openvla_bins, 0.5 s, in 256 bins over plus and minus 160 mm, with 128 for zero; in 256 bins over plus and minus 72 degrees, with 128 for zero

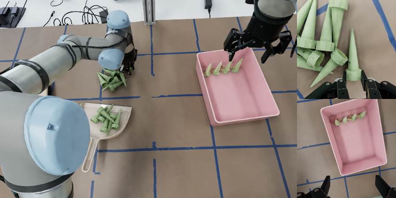R 288 -115 566, 8 48 87, 99 10 -14, 88. L -87 -139 924, 5 41 91, 44 -82 35, 31. Camera 797, -5 -41 -91

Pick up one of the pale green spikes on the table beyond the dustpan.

105 129 140 129 114 132 214 127 123 113 128 129 129 1
